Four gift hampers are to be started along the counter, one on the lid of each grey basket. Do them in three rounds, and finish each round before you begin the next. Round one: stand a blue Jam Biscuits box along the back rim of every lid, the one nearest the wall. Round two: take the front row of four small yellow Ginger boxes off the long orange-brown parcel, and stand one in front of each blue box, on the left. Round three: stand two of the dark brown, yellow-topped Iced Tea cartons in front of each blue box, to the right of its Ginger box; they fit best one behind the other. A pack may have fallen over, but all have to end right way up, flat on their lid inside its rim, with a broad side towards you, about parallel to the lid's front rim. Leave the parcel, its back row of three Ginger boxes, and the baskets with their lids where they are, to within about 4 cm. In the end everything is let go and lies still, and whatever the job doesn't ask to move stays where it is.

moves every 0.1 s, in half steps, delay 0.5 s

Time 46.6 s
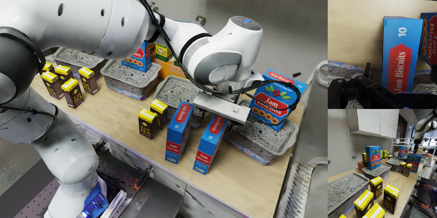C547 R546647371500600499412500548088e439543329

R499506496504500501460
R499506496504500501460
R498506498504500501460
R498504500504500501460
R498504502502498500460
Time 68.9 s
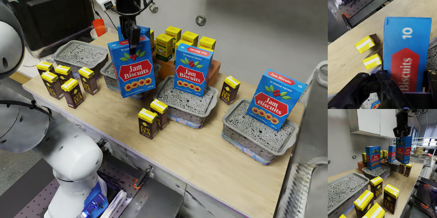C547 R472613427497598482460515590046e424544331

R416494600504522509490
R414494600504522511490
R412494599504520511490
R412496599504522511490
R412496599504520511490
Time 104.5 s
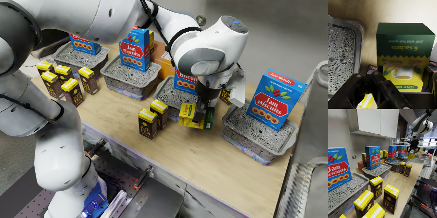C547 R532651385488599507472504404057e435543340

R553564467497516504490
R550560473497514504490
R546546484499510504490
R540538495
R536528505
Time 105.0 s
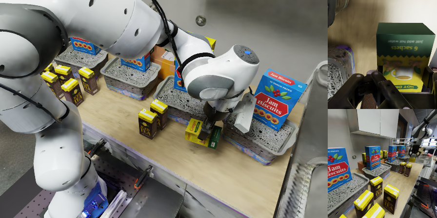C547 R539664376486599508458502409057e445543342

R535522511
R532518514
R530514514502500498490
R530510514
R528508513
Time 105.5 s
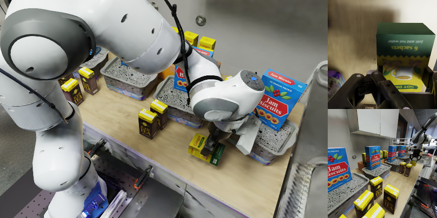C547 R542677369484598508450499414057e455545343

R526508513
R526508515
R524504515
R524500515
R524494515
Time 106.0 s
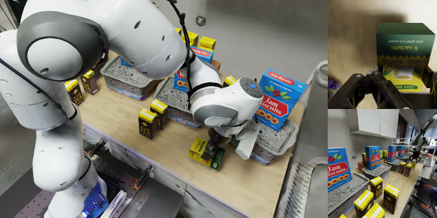C547 R544682368485599507449499414057e459546344

R523490517
R523488517
R523488517
R522490514
R516492513
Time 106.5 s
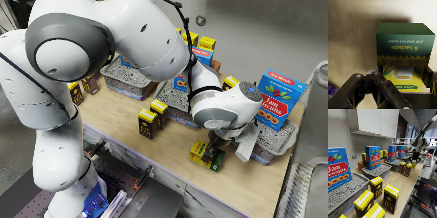C547 R544685368485599507448498414057e462547344

R508498510
R500500508
R495500505
R493500503
R496498501
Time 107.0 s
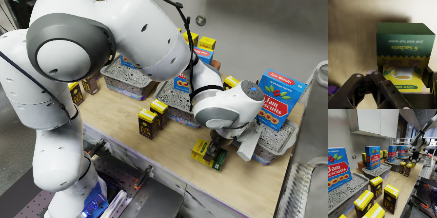C547 R546684369486599508448500415057e462547344

hold
hold
hold
R501506494502504500490
R504514491504506503490
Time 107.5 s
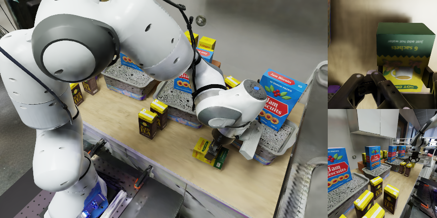C547 R547684370485598509449500414057e463547345

R504522491
R504528489
R506526491
R507524493
R509522494
R511516494
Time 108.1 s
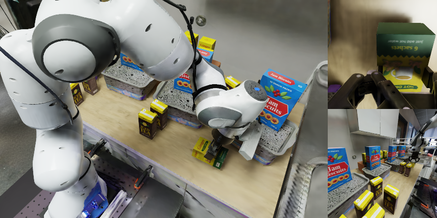C547 R547684370484598510448501414057e464548345

R511512494
R511508494499500494532
R511506494499500494532
R509506494499500496532
R505506493499500496524
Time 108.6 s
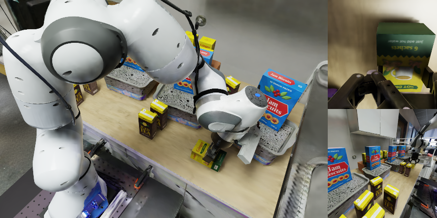C547 R546688370482598511448500415057e466549345

R501506492498500498514
R499506494
R497504493
R495504495
R496502497
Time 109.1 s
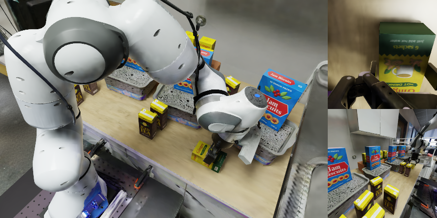C547 R547688370484598511448501415079e467549346

R496500497
hold
hold
hold
R500498498492500486500
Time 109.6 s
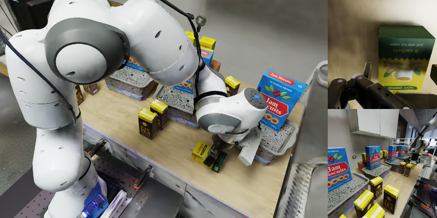C547 R548689369484598511447501415088e467549346

R502500498483500472500
R498498500476502463500
R491494506473502458500
R486490510474502456500
R486488510476504455500
R489488506478504455500
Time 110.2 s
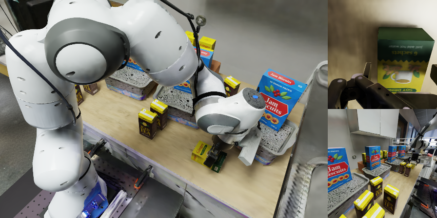C547 R549690368488599508448501414088e467549346

R491490502478506455500
R494490499480506457500
R498490500486508465500
R504488501485508462500
R508488500481508460500
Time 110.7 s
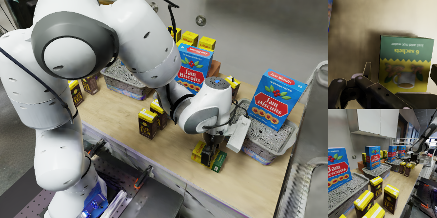C547 R550691368515598490451498413088e462547346

R511486496476508455500
R513486498475506450500
R514486501475506448500
R514490503483506462500
R513492505490506476500
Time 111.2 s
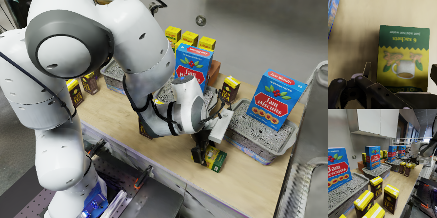C547 R548691368537590478452499412088e460547346

R516492501497506485500
R517490497498506489500
R516490499500506492500
R516492499500504492500
R514492503499504494500
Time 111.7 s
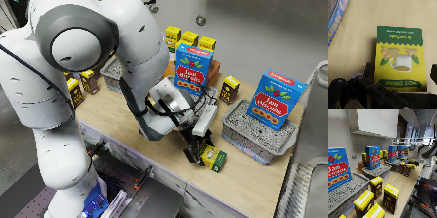C547 R548691368557574466451498413088e460547349

R511496504
R507498503
R504502501
R500504498
R498504498
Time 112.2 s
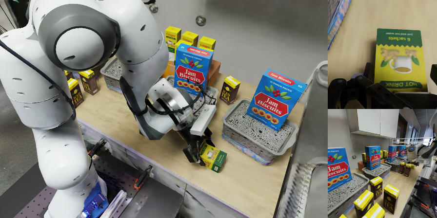C547 R549690367560572464450498414088e460547350

hold
hold
hold
hold
R493502503
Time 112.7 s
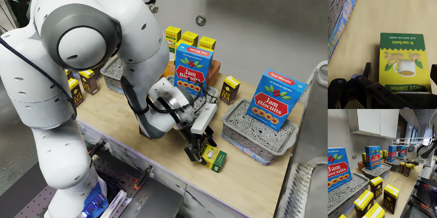C547 R550689368561571463449499414088e460547351

R489504506502502500500
R489504506502502500460
R489502504502502500460
R492502500500502500460
R492502499500502500460
R492502499500502500460
R493502497500502500460
R493502497500502500460
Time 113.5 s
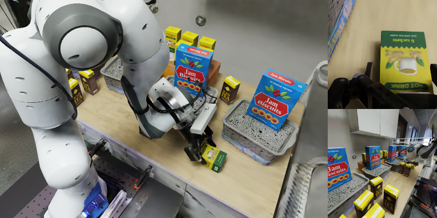C547 R550690369561571464449499414080e461547351

R493502497500502502460
R493502497
R492502499
R494502499
R494502499
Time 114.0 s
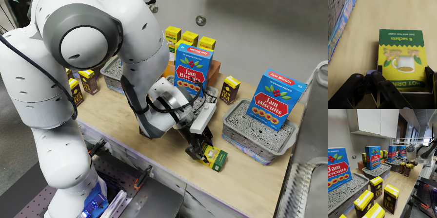C547 R550690369561571464449500414057e461547351

R496490499
R496478499502500502490
R500452500508504501490
R506428501512508502490
R517402505522516500490
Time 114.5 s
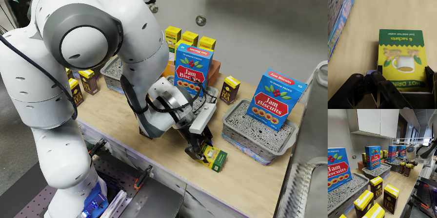C547 R549690369560571463448500415057e460547351

R525386507531520500490
R531382506537524499490
R534384504541528500490
R535394507543530500490
R537402511545530500490
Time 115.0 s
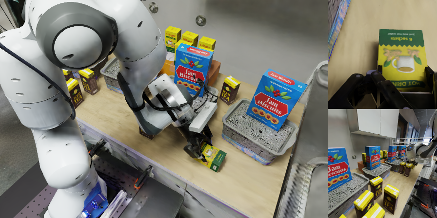C547 R548687369557573462443501418057e457546349

R540410516545530498490
R544418516543530498490
R545422519543530498490
R547426521543530498490
R550428526545528498490
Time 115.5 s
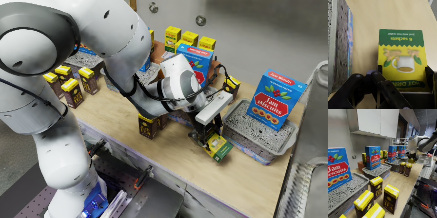C547 R550671371547582468427516433057e446543342

R550428528545528498490
R551430530543528498490
R551432530544528496490
R553436530544528496490
R553438530544528496490
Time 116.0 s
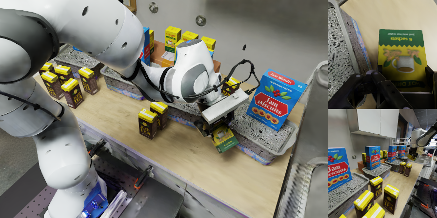C547 R554661373538590481413528459057e440543338

R556440529541528498490
R558440529541528498490
R559444532542528496490
R563446532542528496490
R565454531542528496490
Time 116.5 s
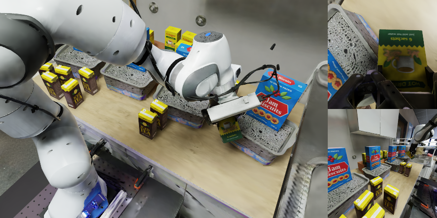C547 R559654379533594499406533487057e440543336

R567458531542528496490
R572462530542530496490
R574466530540530495490
R574468530540530495490
R576470531540530495490
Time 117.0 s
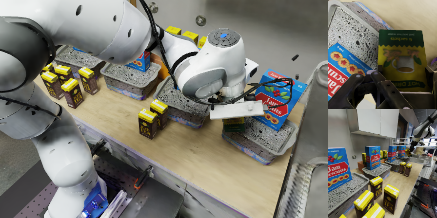C547 R564647385532593518406529516057e441543335

R576474529538530495490
R576478527538532495490
R578490527538532493490
R577500525534530492490
R569502513522522492490
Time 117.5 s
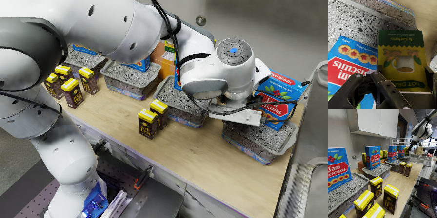C547 R570644392534586537411517542057e445543336

R561506501510514492490
R552506494502508490490
R546504492498506489490
R541502489496504489490
R539500489496502489490
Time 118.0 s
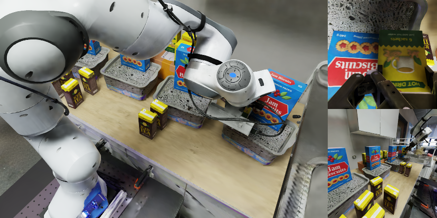C547 R576646399541575553421499562057e451544341

R539498489496502489490
R537498489496502489490
R537498489496502489490
R536494491496500489490
R536488491496500491490
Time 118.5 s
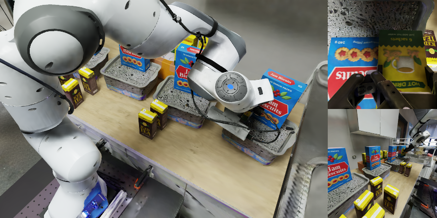C547 R578651400543572554425496566057e455545346

R534482490496500491490
R534480490496500491490
R532478490496500491490
R532478490496500491490
R528482491496500491490
